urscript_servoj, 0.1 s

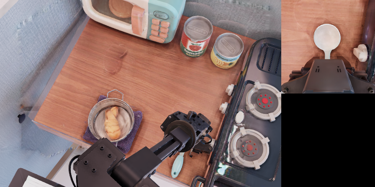R joints -20 16 34 1 38 -23, 259 -94 15, 1 0 -100, 2 -100 0, 29. Camera 63 -71 767, 34 14 -93, 38 -92 0
servoj([-0.3482, 0.2802, 0.5890, 0.0216, 0.6707, -0.4036])
rq_move(114)

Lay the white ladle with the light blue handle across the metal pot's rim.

servoj([-0.3436, 0.2840, 0.5878, 0.0203, 0.6800, -0.3932])
rq_move(118)
